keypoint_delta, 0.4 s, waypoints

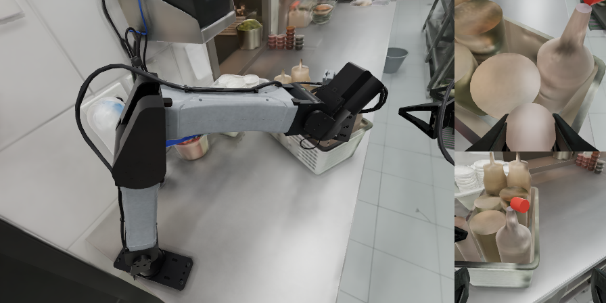R 365 304 379, -46 31 83, 87 -1 49, 98. L 201 364 422, 38 58 71, 88 1 -48, 32. Camera 549, -11 71 69, 99 15 0

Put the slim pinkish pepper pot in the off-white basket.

R500500500500500500500500500 L500521496473494519528495489
